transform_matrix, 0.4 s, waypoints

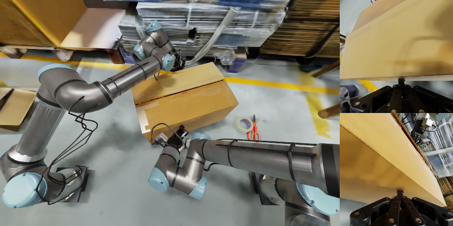R 282 -66 205, 80 -34 -50, 22 -62 76, 0. L 659 -79 207, -24 -54 -81, -28 84 -47, 0. Camera 74 -8 854, 41 1 -91, 1 -100 -1
right matrix: 0.563 0.216 0.798 0.282 0.713 -0.615 -0.337 -0.066 0.419 0.758 -0.500 0.205; gripper: 0.000
left matrix: -0.928 -0.282 -0.241 0.659 -0.115 0.836 -0.537 -0.079 0.353 -0.471 -0.808 0.207; gripper: 0.000

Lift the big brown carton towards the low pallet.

right matrix: 0.548 0.223 0.807 0.282 0.734 -0.591 -0.335 -0.058 0.402 0.775 -0.487 0.225
left matrix: -0.931 -0.291 -0.220 0.652 -0.123 0.817 -0.563 -0.065 0.343 -0.498 -0.796 0.232
